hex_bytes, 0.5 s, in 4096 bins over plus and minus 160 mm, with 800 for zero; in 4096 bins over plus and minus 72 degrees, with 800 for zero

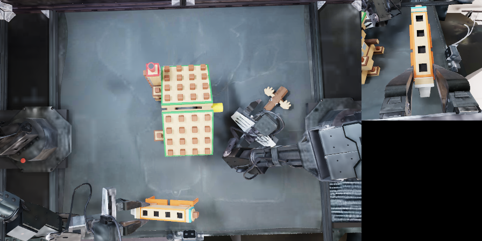R 271 838 92, 61 37 70, -75 0 66, 64. L -99 713 -196, 90 45 1, 2 -2 -100, 31. Camera 856, -1 100 7, 100 1 0

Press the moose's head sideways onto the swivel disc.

7FC7FC8057F6809803FFF800800800800800800FFF
